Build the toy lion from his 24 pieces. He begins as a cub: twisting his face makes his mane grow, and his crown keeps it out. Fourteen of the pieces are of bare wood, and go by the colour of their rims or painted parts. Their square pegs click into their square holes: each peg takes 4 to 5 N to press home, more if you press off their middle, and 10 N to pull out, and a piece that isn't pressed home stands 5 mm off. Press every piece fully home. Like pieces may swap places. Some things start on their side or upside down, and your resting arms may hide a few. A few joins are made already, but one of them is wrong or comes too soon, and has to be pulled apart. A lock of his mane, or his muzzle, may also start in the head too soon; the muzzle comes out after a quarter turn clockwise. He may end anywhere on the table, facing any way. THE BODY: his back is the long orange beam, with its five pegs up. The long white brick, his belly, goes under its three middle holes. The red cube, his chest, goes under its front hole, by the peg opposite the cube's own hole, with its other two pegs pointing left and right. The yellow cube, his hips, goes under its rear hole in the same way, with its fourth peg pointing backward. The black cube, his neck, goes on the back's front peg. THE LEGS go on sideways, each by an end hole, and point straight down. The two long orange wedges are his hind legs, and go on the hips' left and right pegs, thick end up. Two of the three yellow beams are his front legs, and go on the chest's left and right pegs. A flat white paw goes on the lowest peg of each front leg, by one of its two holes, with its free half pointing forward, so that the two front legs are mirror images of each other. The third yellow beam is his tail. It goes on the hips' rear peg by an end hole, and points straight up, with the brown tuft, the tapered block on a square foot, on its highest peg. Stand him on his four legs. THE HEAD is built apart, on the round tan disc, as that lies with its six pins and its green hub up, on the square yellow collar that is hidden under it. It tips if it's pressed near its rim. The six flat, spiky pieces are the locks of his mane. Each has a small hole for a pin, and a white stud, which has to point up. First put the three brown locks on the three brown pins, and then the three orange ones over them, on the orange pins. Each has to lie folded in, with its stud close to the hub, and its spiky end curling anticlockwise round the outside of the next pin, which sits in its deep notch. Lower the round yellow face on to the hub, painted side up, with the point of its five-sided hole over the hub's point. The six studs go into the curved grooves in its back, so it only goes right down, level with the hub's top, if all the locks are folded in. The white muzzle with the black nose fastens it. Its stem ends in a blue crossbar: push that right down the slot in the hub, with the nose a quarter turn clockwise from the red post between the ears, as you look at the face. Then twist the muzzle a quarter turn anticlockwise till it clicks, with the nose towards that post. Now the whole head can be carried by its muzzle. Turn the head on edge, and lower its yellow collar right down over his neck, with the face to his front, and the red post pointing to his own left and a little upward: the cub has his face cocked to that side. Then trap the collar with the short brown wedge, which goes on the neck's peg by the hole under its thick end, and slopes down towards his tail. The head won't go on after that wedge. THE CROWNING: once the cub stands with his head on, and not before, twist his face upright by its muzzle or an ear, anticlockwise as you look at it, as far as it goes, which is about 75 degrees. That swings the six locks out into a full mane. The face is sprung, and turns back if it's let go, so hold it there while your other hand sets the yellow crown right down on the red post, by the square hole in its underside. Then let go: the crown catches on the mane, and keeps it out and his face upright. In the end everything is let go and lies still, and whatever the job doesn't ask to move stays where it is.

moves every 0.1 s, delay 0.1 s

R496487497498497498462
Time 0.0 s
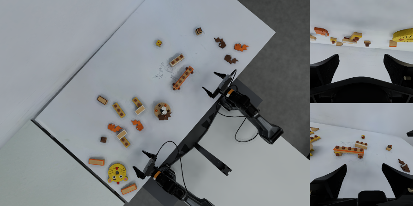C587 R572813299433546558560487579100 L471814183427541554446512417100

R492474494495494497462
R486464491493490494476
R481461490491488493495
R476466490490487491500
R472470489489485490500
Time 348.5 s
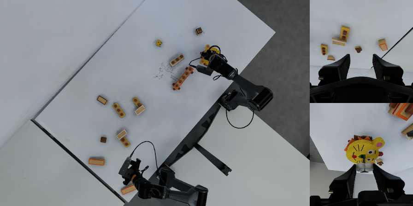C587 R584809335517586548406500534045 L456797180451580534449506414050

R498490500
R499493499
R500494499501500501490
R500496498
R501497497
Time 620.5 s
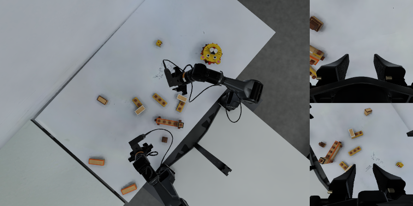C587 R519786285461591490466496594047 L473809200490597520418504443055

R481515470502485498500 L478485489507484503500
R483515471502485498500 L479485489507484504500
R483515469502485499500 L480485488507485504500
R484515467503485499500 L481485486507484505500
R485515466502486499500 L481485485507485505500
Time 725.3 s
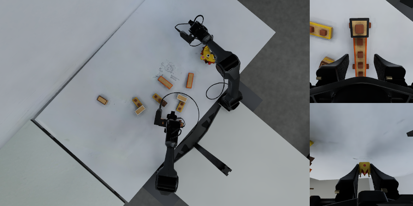C587 R569829379531586540424497565030 L519820232496600505484504401056

R508512498499502497490
R508510499499502497490
R508507499
R507503499
R508502499
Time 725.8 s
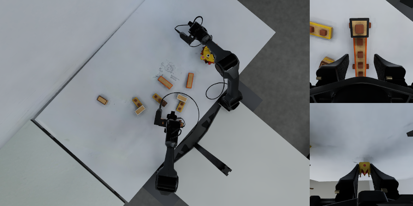C587 R569832379531587539424499565030 L519820232496600505484504401056

R508501499
R508501499
R508501499
R508501499
R508501499
R507501498
R505501498
R503501499
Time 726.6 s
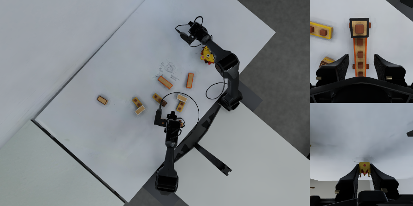C587 R571832379533586539424499565030 L519820232496600505484504401056

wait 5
R501502499
R500503499
R500506499
R500508499
R499508499
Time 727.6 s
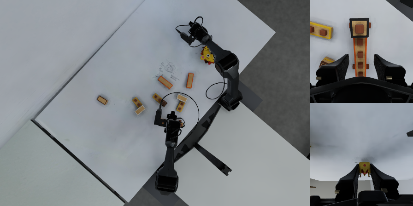C587 R572834378534586538425500566030 L519820232496600505484504401056

R498506500
R497505501
R497503501
R497502501
R497501500
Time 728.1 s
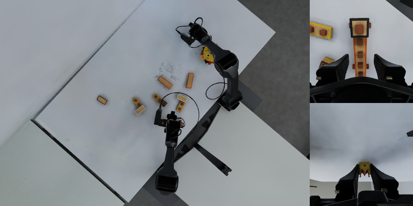C587 R572836378535586537426501567030 L519820232496600505484504401056

R497501500
R497501500
R497501500
R497501500
R497501500
R498501500
hold
R498501500
R498501500
R498501500
R498501499
R498501499
R498501499
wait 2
R499501500499500501518 L501506500
R499500500499500501518 L501512500500499499500
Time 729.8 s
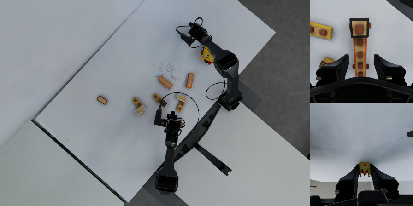C587 R572836378535586538425500566031 L519821232496600505484504401056

R494487495499500502515 L501511500
R490473490500501503500 L501508500
R491473491 L501504500
R487468486502504505500 L501503499
R483466480502508509500 L501503499
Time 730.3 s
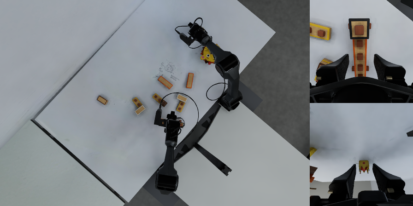C587 R569832376532587538426498567046 L519823232497600504485504401056

R486472482502507508500 L501503500
R485474477502510510500 L500502500
R484476473502512511500
R487480475501511510500
R486478473501511512500
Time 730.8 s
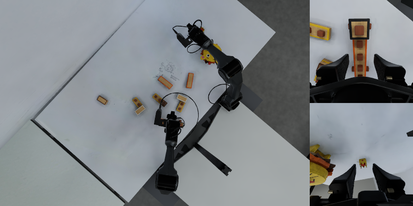C587 R562822368525589538434487574046 L519823232497600504485504401056

R485477469500512513500
R488479474500511511500
R487478471500511512500
R487478468499512513500
R490481472499511511500
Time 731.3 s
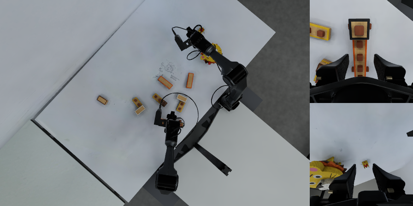C587 R556815358516592537448476582046 L519823232497600504485504401056

R490480470498511512500
R490479466497512513500
R492482471498511511500
R492481468497511511500
R492480465496512513500
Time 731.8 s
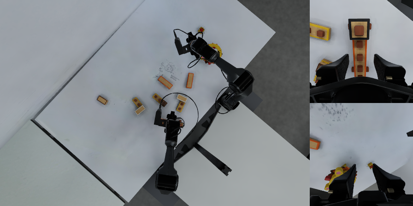C587 R551809346506594534465471589046 L519823232497600504485504401056

R494483470496510511500
R494482467495511512500
R495482464495512512500
R496484469495510510500
R499484469494511511500
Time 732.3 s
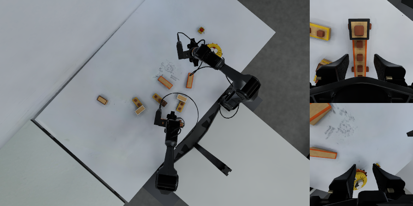C587 R547802332495596529485471594046 L519823232497600504485504401056

R501483468493513513500
R511485474493516514500
R519487482494518514500
R525491492495519514500
R527492499496520514500
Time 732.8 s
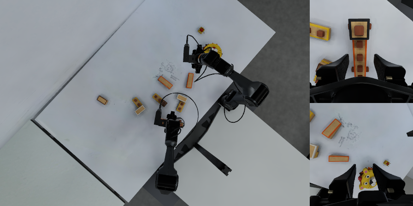C587 R551798324486596524507477597046 L519823232497600504485504401056

R527493501497520514500
R526494501498519514500
R525494500499519514500
R524494500499519514500
R523494499500520514500
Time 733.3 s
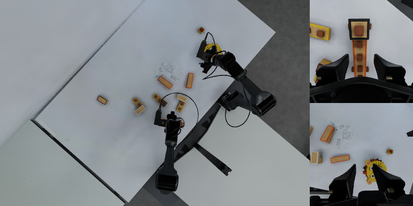C587 R562797324476594525537485592046 L519823232497600504485504401056

R523495498501520514500
R521496498501520514500
R519496498502518513500
R512495500502513510500
R510495500502511509500
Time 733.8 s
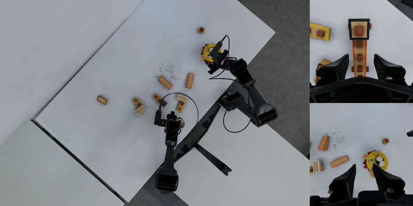C587 R571797323469589532562493578046 L519823232497600504485504401056

R509495500502510508500
R508495499502510507500
R506495500502508506500
R506495500502508506500
R506496500502508506500
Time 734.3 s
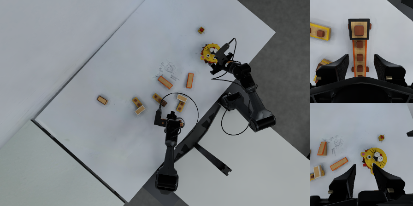C587 R575797323467586538572497569046 L519823232497600504485504401056

R507496500502508507500
R505495500502507506500
R502495501502504504500
R500494501502501502500
R499494501
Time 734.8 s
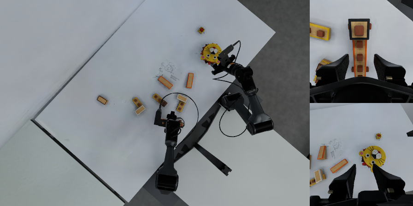C587 R577798323466584541578501563046 L519823232497600504485504401056

R499494501
R499494501
R499494501
R499495501
R499494501
R499495501
R499495501
R499494501
R499494501
R499495501
R499495501
R499495501
R499494501
R499494501
R499495501
R499495501
R499495501
R499495501
R499495501
R499495501
R499496501
R499496501
R500496501
R500497501
R500497501 L500503500
R499497501 L500506500
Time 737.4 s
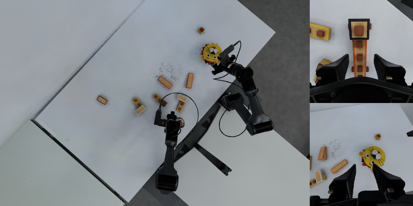C587 R577797323465584542578502562046 L519823232497600504485504401056

R499497501 L500509500
R500497501 L500509500
R500497501 L500509500
R499497501 L499509501
R499497501 L499509501
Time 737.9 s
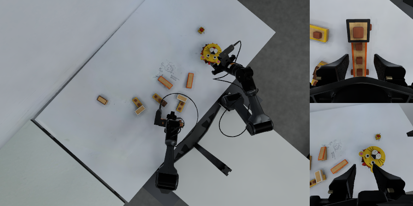C587 R577797323465584542578502562046 L519827232497600504485504401056

R499497501 L499509501
R500497501 L499509501
R500497501 L499509501
R499498501 L499508500
R500498500 L500508500
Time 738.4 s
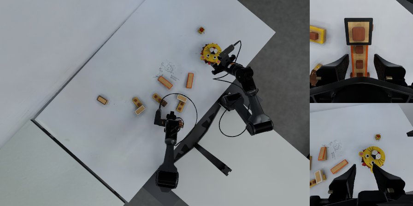C587 R577797323465584542578502562046 L519830232497600504485504401056

L500508500
L500507501
L499507501
L499508501
L499507500
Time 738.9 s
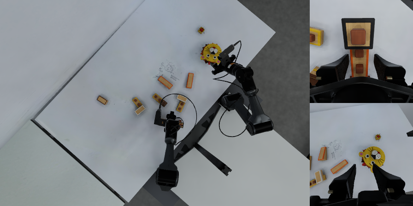C587 R577797323465583542578502562046 L519833232497600504485504401056

L499507500
L499506500
L499504501
L499502501
hold
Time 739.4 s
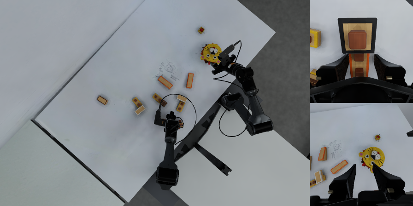C587 R577796324465583543578501562046 L519836232497600504485504401056

hold
hold
L499501500500501501460
L500500500500501501460
L500500500500501501460
L500500499500501501469
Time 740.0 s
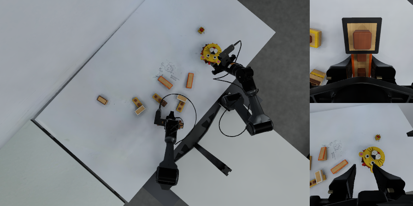C587 R577796323465583542578501562046 L519836232497600505485504401031

L500500499500501501469
L500500499500501501469
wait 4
R485499502495497500500
R470498504490495500500
R470498504490495500500
R468504503488496498500
